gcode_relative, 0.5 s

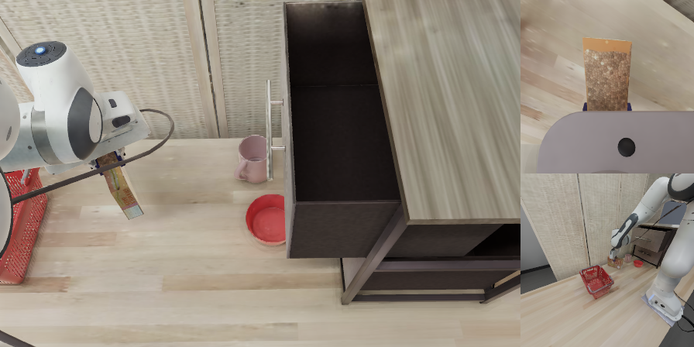R 443 77 161, -1 0 -100, 49 -87 0, 30. Camera 1 -250 868, 51 2 -86, 1 -100 -2

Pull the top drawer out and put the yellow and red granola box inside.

G91 G1 X-5.7 Y-65.2 Z93.3 A0.0 B0.1 C-6.5 S28.3
